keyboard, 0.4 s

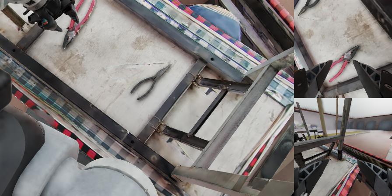R 332 922 52, -3 26 97, 100 0 3, 80. L -247 1087 514, 33 94 -6, -91 30 -30, 57. Camera 1721, 0 97 25, 100 0 0

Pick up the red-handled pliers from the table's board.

L> d2 f12 w6 i4 e15 j7 x1
